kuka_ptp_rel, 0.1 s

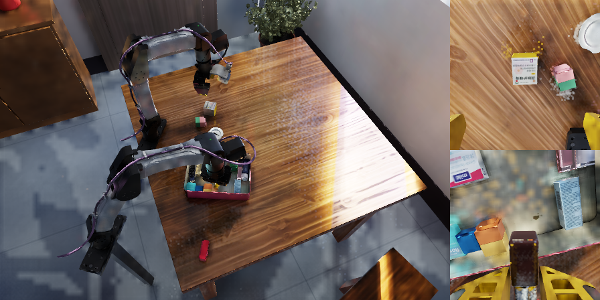R joints 38 125 112 -73 -3 -49, 345 47 111, 4 10 -99, 100 -6 3, 18. L joints 47 91 82 -78 4 47, 204 433 173, 9 0 -100, 0 -100 0, 93. Camera 495 -430 1084, -14 53 -84, 97 24 -1

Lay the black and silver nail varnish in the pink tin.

R: PTP_REL {A1 0.08, A2 2.36, A3 2.60, A4 0.42, A5 -0.23, A6 -0.71}
R: GRIP(12.2)
